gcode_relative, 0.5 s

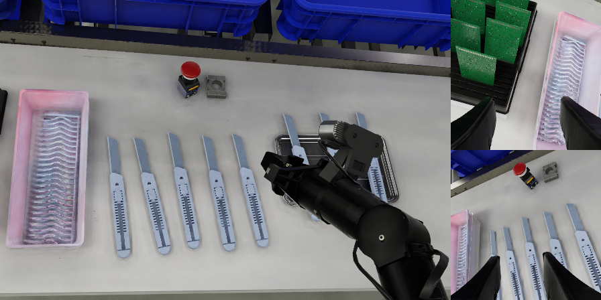R 293 -221 240, 72 33 -62, -4 -86 -51, 32. L 295 231 204, 61 -8 -79, 19 -95 24, 52. Camera 5 0 875, 43 -20 -88, -10 -98 18

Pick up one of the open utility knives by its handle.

T1 G91 G1 X64.1 Y26.8 Z3.1 A13.0 B7.5 C3.9 S31.1
T2 G91 G1 X22.3 Y-61.8 Z-23.0 A0.5 B9.1 C-3.5 S50.2
